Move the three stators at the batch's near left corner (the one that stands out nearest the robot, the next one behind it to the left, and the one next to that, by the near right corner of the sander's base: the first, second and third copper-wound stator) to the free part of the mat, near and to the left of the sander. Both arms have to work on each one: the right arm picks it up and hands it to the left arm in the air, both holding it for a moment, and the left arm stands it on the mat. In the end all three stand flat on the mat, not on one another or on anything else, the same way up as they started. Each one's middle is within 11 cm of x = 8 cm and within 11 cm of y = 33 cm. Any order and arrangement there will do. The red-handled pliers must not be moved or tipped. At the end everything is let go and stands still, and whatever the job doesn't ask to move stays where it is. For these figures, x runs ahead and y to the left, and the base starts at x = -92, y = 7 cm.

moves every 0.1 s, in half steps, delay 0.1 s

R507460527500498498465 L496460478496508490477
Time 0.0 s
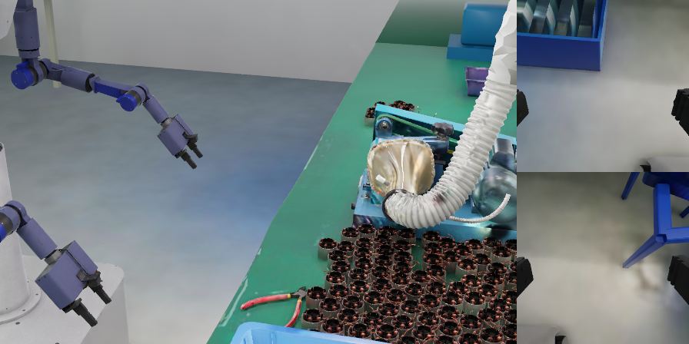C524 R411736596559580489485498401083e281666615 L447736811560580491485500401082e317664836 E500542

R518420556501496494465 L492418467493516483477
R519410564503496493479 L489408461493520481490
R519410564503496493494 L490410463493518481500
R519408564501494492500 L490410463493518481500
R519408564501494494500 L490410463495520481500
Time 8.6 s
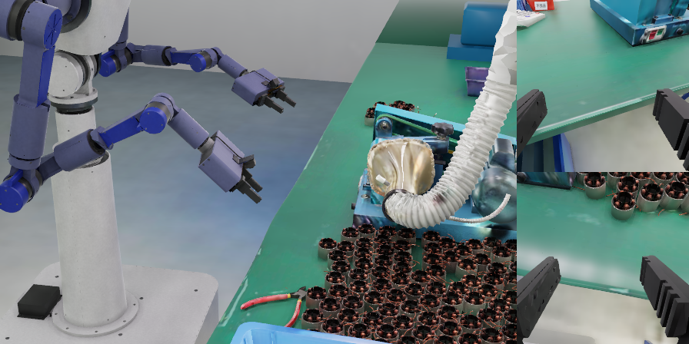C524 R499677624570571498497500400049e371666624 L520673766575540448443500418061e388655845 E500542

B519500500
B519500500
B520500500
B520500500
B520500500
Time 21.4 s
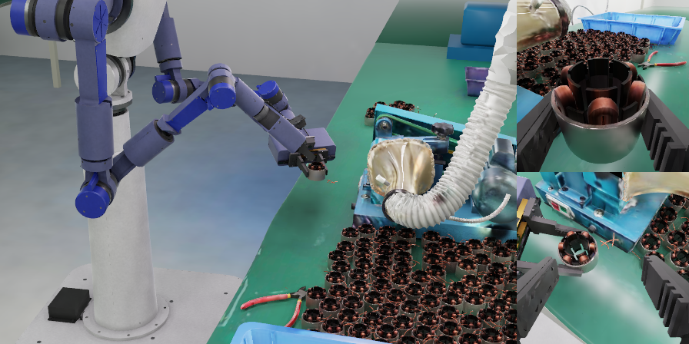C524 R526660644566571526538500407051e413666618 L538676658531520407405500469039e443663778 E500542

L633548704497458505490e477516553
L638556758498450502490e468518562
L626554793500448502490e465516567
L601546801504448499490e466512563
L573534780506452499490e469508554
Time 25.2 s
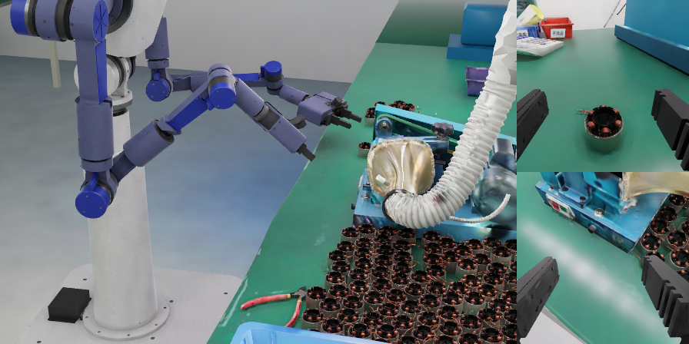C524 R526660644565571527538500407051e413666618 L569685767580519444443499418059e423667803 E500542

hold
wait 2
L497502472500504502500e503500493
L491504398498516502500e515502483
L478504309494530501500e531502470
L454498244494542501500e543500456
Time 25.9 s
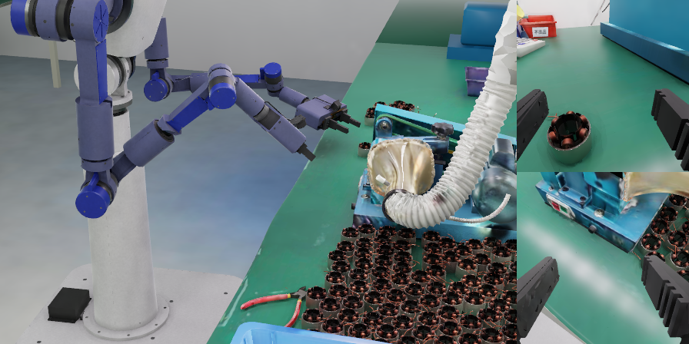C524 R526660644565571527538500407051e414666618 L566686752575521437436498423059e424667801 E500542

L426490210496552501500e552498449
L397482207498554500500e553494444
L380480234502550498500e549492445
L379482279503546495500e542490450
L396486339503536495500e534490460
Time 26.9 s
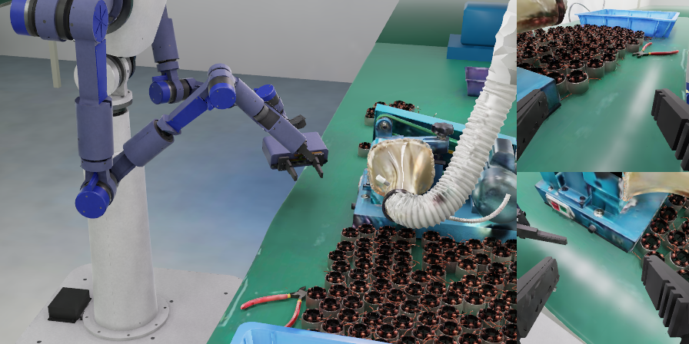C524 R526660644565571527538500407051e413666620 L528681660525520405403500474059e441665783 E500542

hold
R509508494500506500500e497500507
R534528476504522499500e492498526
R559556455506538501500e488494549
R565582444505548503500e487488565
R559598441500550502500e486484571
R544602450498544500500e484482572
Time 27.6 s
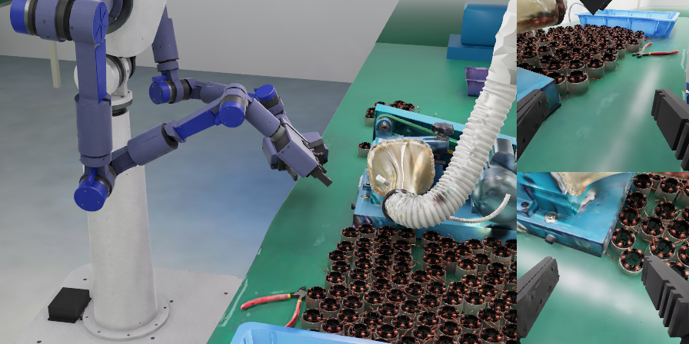C524 R540677632571571504503502400051e411664630 L528681660525520405403500474059e441665783 E500542

R526594465496534501500e487480565
R513576480496524501500e491482552
R505546491496514501500e493488532
R502516500e498496513
R500502502
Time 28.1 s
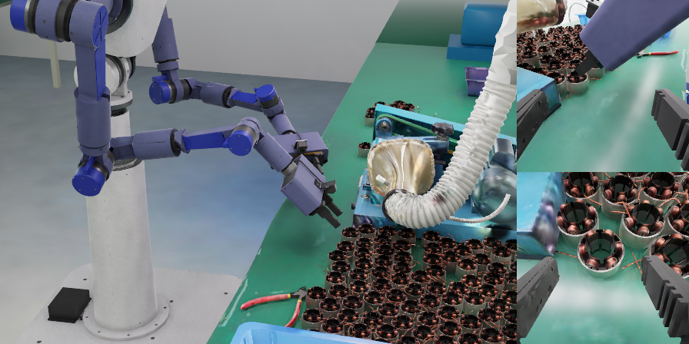C524 R544694627569571488484499401051e408660642 L528681660525520405403500474059e441665783 E500542

hold
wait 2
R508508499
R515518495
R518522497
R518518497502500498500
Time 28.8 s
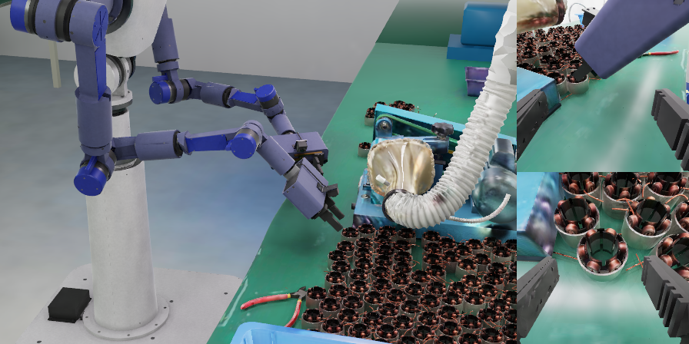C524 R546697627569571488483499401051e410660641 L528681660525520405403500474059e441665783 E500542

R518518497
R519518495
R513512496
R514506498
R520502497
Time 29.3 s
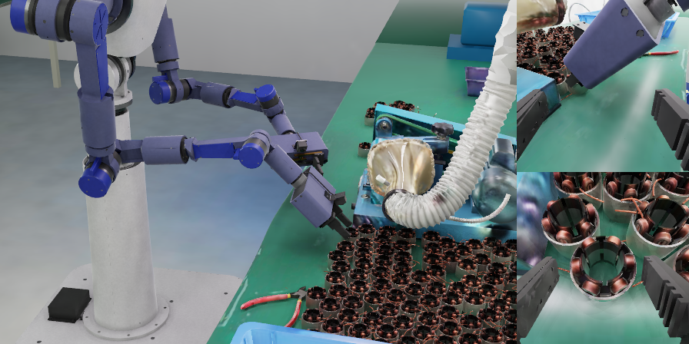C524 R550700626570571488484500401051e413660640 L528681660525520405403500474059e441665783 E500542

R512498498500500500460
R502498500500500500460
R500500500500500500462
R500500498500500500462
R500500498500500500462
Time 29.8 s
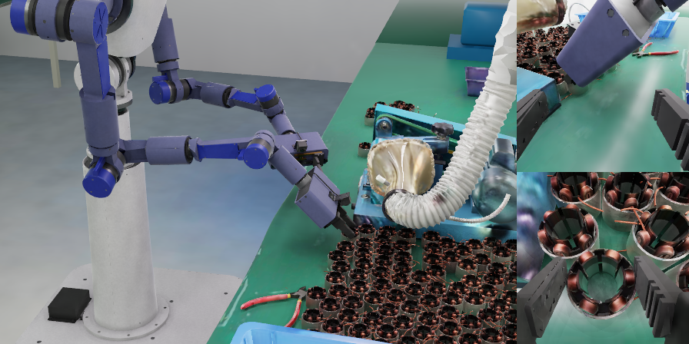C524 R552700626570571488483500401040e414660639 L528681660525520405403500474059e441665783 E500542

R494486503
R487472506
R473456531500484500490
R461444553500468500490
R459440558500464500490
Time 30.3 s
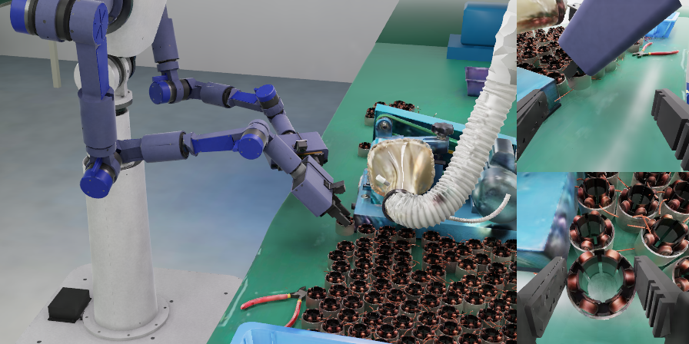C524 R547691632570571497495500400040e412661637 L528681660525520405403500474059e441665783 E500542

R459442558500464500490
R457442558500466500490
R457440558500466500490
R458440560500464500490
R460438560500464498490
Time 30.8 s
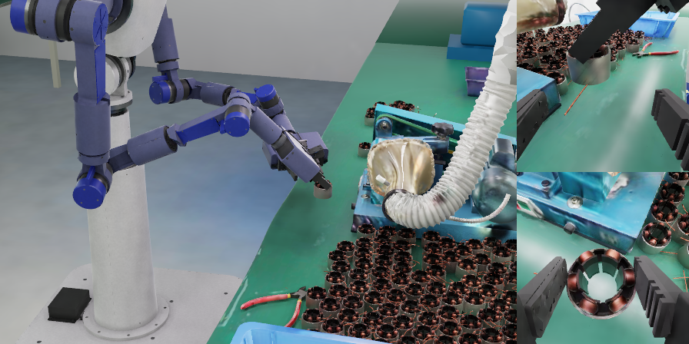C524 R536677647568571519526501403040e409664629 L528681660525520405403500474059e441665783 E500542

R477466532500480498490
R495492505
hold
hold
hold
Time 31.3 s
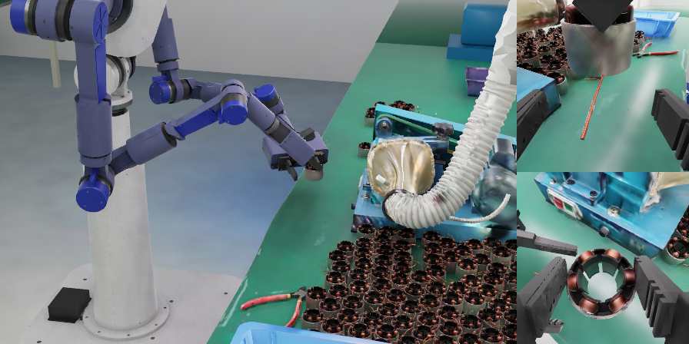C524 R532671654565571527538501408040e410665626 L528681660525520405403500474059e441664782 E500542

L500502498
L499502496
L505490483
L511480470
L510476466
L511478468
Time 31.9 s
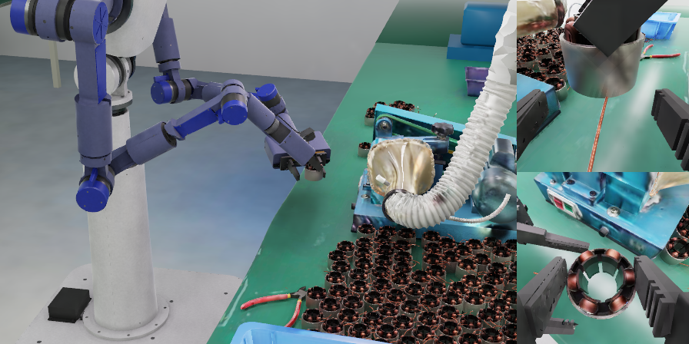C524 R532671653565571527538501408040e410665626 L530679656525521406403500474059e443664780 E500542

L510482474
L506486479
L502492489500498500460
L502498498500498500460
L500502498500500500460
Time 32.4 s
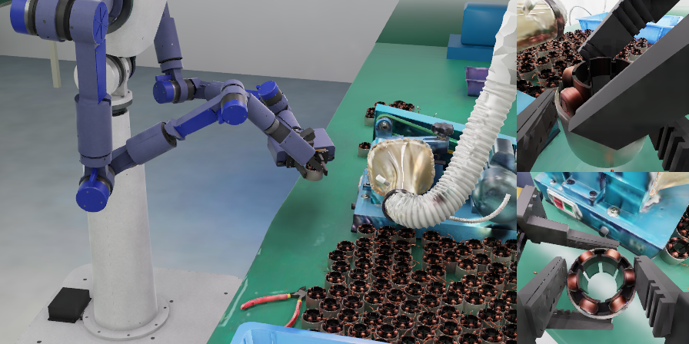C524 R532671653565571527538500408040e410665626 L532675651526521406403500474043e445662775 E500542

L500500498500500500461
L500498500500500500461
L500500500500500500461
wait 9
R500502500500500500514
R500500500500500500512
R500500500500500500508
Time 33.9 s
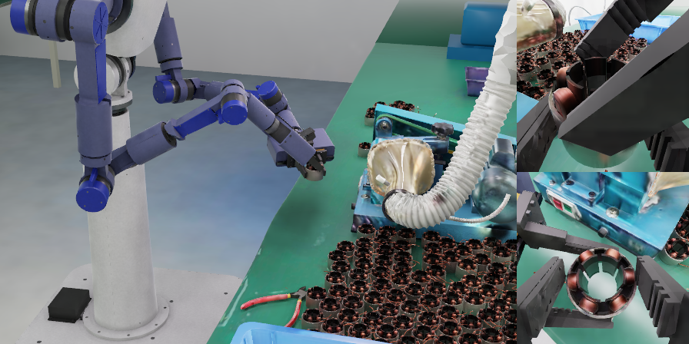C524 R532671653565571527538500408052e410665626 L532676651526521406403501474040e445662775 E500542

hold
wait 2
R489484494
R478470490
R472454464
R467442439
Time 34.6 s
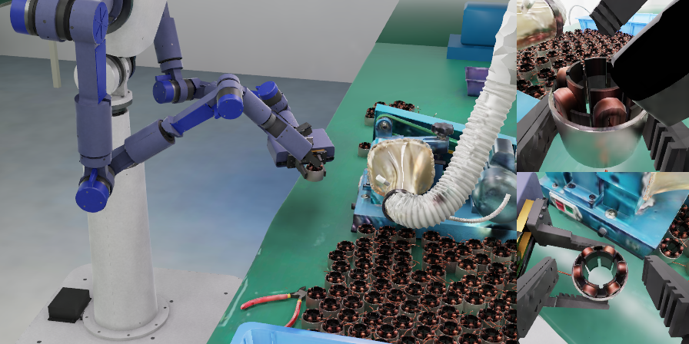C524 R529666651565571527538500408051e410665625 L532676651526521406404501474040e445662775 E500542

R481468461
R496494490
hold
hold
L515500516498496500490e496502503
L553504558496484501490e488506510
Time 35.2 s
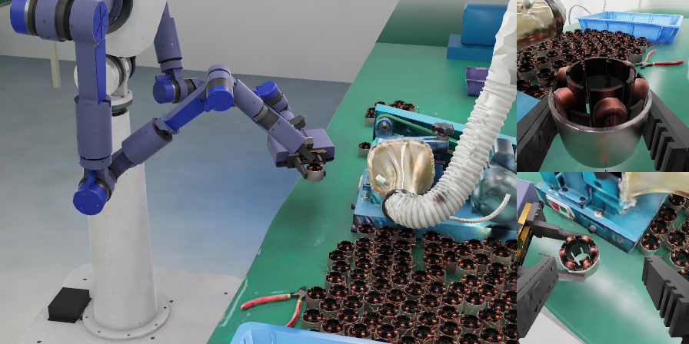C524 R526660644566570527538500407051e412665622 L532676652526521406404500473040e444662776 E500542

L595514614494470501490e475510519
L621528670494458501490e464512525
L625542718496450503490e454512528
L614554750500448502490e452512529
L589558759502448502490e452508527
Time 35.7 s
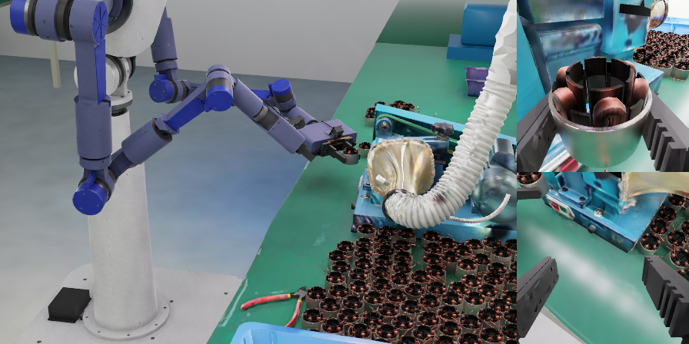C524 R526660644566570527538500407051e412665622 L564683701561517423422498438040e435665781 E500542

L558554742504452501490e455506524
L532544695506464501490e465504518
L513528620504478501490e479502510
L502510544502492502490e492500503
L499502506
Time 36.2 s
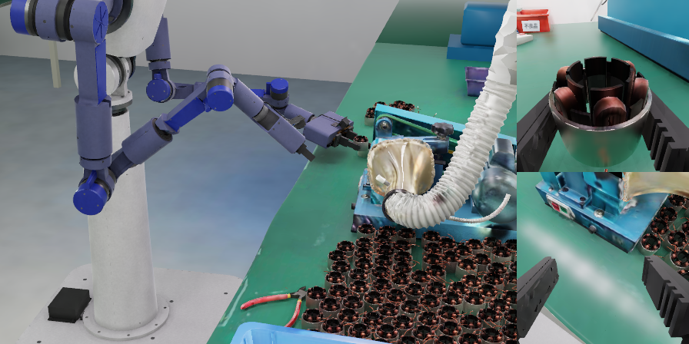C524 R526660644566570527538500407051e412665622 L572694745581521445443500418040e427666786 E500542

hold
hold
hold
L502510500
L502524500
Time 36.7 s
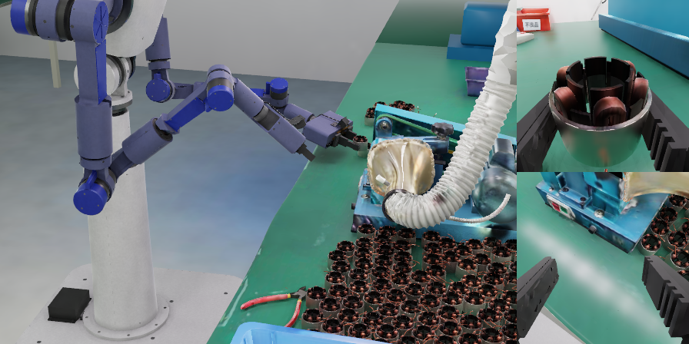C524 R526660644566570527538500407051e412665622 L572694744580521444443500418040e427666786 E500542

L502528500
L502526500
L502526500
L502518502
L502516502
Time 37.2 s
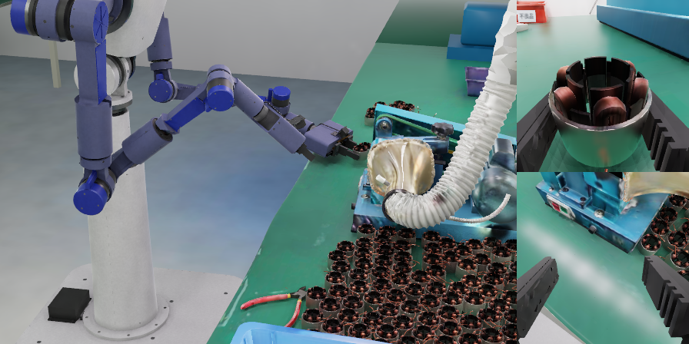C524 R526660644566570527538500407051e412665622 L572702743580521444443500418040e428667787 E500542

L500518500
L500516500
L500512500
L500506502
L502504502
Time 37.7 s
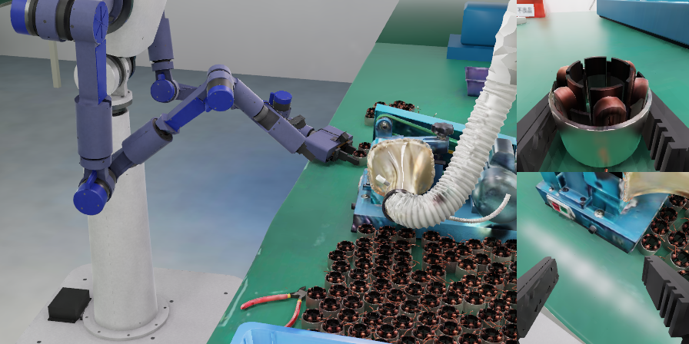C524 R526660644566570527538500407051e412665622 L572705743580521444443500418040e429667788 E500542

L502502500500500500514
L500500500500500498512
L500500500500500500508
hold
hold
